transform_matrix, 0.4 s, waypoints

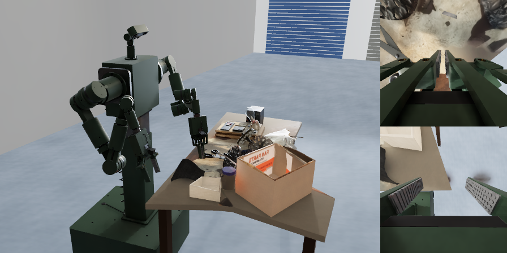R 326 -439 121, 34 -1 -94, 0 -100 1, 85. L 401 7 46, 19 -17 -97, -68 -74 0, 8. Camera 949 -1674 859, -32 88 -34, 94 34 0
right matrix: 0.941 -0.004 0.339 0.326 -0.001 -1.000 -0.011 -0.439 0.339 0.010 -0.941 0.121; gripper: 0.085
left matrix: 0.711 -0.677 0.191 0.401 -0.655 -0.736 -0.172 0.007 0.257 -0.003 -0.966 0.046; gripper: 0.008

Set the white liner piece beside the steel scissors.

left matrix: 0.710 -0.678 0.191 0.401 -0.656 -0.735 -0.173 0.008 0.258 -0.003 -0.966 0.038; gripper: 0.000
